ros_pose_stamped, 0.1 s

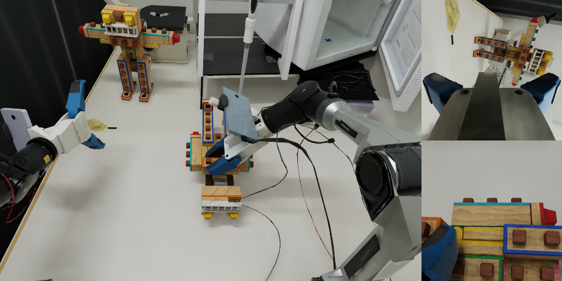R 305 -53 116, -1 70 -71, 100 -1 -2, 29. L 421 248 175, 94 -12 -33, 35 13 93, 47. Camera -136 -16 705, 66 -5 -75, -3 -100 5
right_pose: {position: {x: 0.3053, y: -0.0529, z: 0.1162}, orientation: {x: -0.658, y: -0.649, z: -0.265, w: 0.275}}
right_gripper: {position: 0.0288}
left_pose: {position: {x: 0.4207, y: 0.2478, z: 0.1749}, orientation: {x: 0.564, y: 0.589, z: 0.341, w: 0.468}}
left_gripper: {position: 0.0471}

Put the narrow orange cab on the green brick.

right_pose: {position: {x: 0.3070, y: -0.0519, z: 0.1182}, orientation: {x: -0.657, y: -0.645, z: -0.273, w: 0.277}}
right_gripper: {position: 0.0000}
left_pose: {position: {x: 0.4207, y: 0.2477, z: 0.1748}, orientation: {x: 0.564, y: 0.589, z: 0.342, w: 0.467}}
left_gripper: {position: 0.0478}
